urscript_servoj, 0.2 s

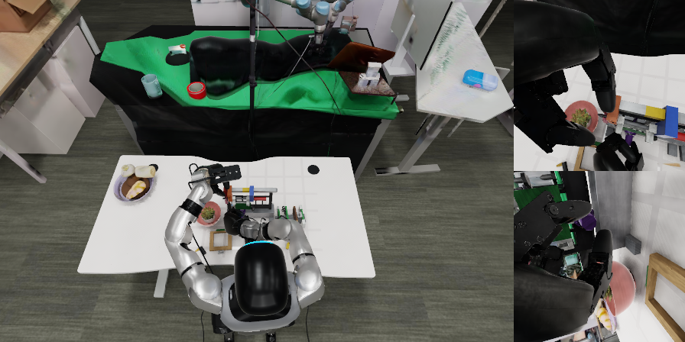R joints -77 -6 124 29 -41 23 -5, 352 50 71, 71 -33 -63, 7 92 -40, 25, tips -8 71 127, 0 105 125, -44 50 62. L joints -81 45 -55 23 -2 39 -49, 371 96 276, -38 -34 -86, -90 35 26, 30, tips -15 -68 126, -14 -107 125, -52 -47 58. Camera -146 11 1138, 57 -3 -82, -7 -100 -1
servoj([-1.3490, -0.1044, 2.1564, 0.5033, -0.7180, 0.4094, -0.0832]) # right
rq_move(193) # right
set_thumb([-0.008, 0.071, 0.127]) # right
set_index([0.000, 0.105, 0.125]) # right
set_middle([-0.044, 0.050, 0.062]) # right
servoj([-1.4098, 0.7808, -0.9632, 0.4057, -0.0315, 0.6840, -0.8495]) # left
rq_move(179) # left
set_thumb([-0.015, -0.068, 0.126]) # left
set_index([-0.014, -0.107, 0.125]) # left
set_middle([-0.052, -0.047, 0.058]) # left

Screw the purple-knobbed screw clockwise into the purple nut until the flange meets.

servoj([-1.4039, -0.0092, 2.1920, 0.6169, -0.6713, 0.2407, 0.0410]) # right
rq_move(176) # right
set_index([0.001, 0.105, 0.125]) # right
rq_move(168) # left
set_thumb([-0.015, -0.069, 0.126]) # left
